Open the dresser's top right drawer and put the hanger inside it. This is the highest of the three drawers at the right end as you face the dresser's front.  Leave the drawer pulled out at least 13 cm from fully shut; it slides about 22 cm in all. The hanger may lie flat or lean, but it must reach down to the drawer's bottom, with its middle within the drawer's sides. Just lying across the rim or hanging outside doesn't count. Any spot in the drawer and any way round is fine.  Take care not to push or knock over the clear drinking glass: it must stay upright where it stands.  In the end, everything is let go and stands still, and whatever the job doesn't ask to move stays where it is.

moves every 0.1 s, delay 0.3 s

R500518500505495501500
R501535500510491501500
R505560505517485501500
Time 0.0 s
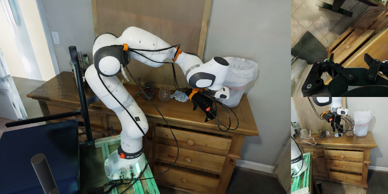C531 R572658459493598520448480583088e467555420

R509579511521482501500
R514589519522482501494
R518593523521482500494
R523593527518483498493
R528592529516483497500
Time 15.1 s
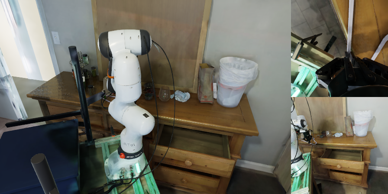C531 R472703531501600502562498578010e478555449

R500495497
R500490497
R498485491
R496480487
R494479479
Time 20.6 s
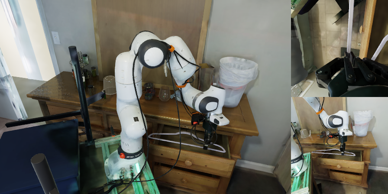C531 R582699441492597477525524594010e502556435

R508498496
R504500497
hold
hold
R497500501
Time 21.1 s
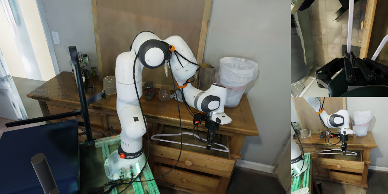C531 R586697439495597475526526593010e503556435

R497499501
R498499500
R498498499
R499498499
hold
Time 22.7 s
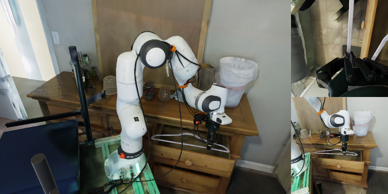C531 R585699440494596474525527593010e507557437

R526558551497498504490
R526553549501498503490
R525548546504498503490
R523546545510498502490
R522545544515497501490
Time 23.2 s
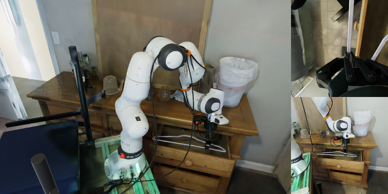C531 R589712453491594468521534592010e520564445

R520547540518496500490
R519548534520495500490
R516549529519495499490
R514550526518494498490
R512551524516494497490
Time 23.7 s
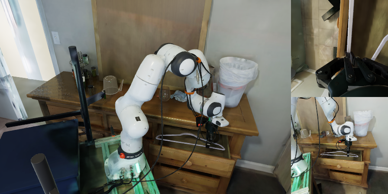C531 R597727470491597479517522596010e533574451

R510551524515495496490
R508551523513495496490
R507550522512496495490
R507548520510496495490
R506547519509496495490
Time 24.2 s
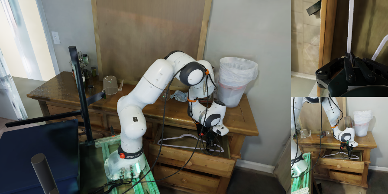C531 R601741477496600495510506599010e543584450

R506542517507496496490
R505538515506497496490
R505533514505497496490
R504529512505497496490
R503522509504497497490
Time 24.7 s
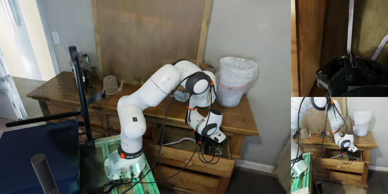C531 R602755482500600502506498600010e550594451

R503516506503498497490
R502511504502498498490e504510504
R502508503
R501508502
R500508501
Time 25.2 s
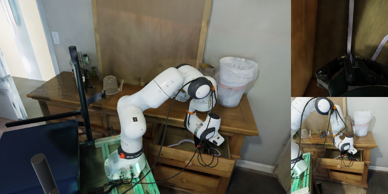C531 R603760484502600505504495600010e552599453

R500508500
R500506500
R500503500
hold
hold
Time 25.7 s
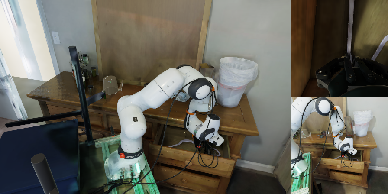C531 R603762485503600506503494600010e553601453

hold
R500499500500501500516
R500499500500501500516
R500499500500501500516
R500500500500500500507
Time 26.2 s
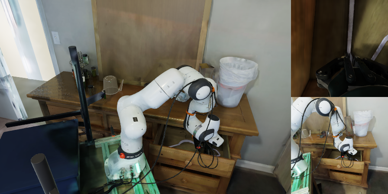C531 R603762485503600506503494600010e553601453

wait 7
R499489499
R498479497
R497461493
R494445489499500501500
R489431482498500503500
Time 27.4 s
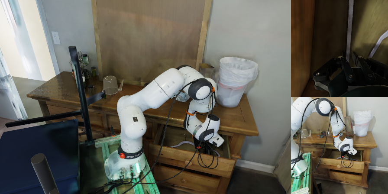C531 R603762485504600506503494600026e552599453

R484423477497500504500
R480418472497500504500
R477416468498500504500
R475420466498499504500
R474425466498499504500
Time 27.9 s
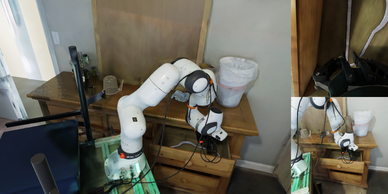C531 R605743481505600505504495600026e545586449

R476439470498499503500
R477450476498499503500
R480468484499499503500
R483481491499499503500
R486490494
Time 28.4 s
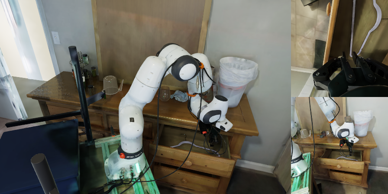C531 R603720471503600503504497600026e531570441

R488495496
R490495496
R491495496
R493494496
R495494497
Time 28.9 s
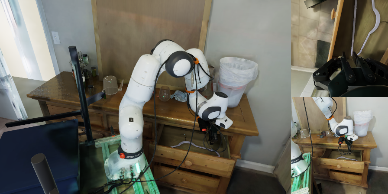C531 R600716470502600502504498600026e526566440

R497496498
R499498500
hold
hold
hold
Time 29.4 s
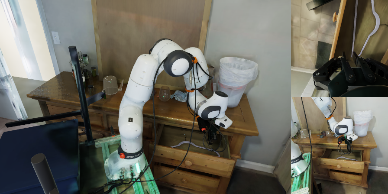C531 R598715469501600502503498600026e524565439

hold
hold
hold
hold
hold
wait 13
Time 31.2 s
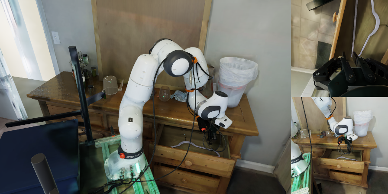C531 R598715469501600502503498600026e524565439

hold
hold
hold
hold
hold
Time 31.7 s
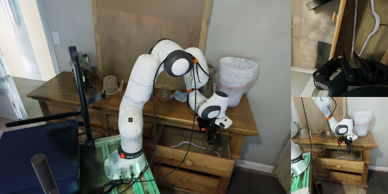C531 R598715469501600502503498600026e524565439

hold
hold
hold
hold
hold
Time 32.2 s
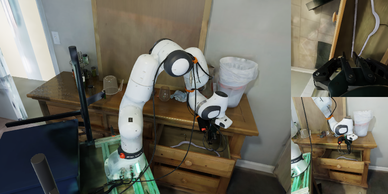C531 R598715469501600502503498600026e524565439

hold
hold
hold
hold
hold
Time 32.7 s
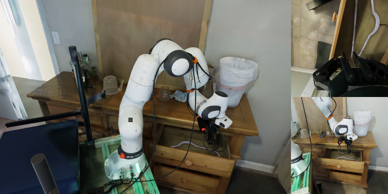C531 R598715469501600502503498600026e524565439

done
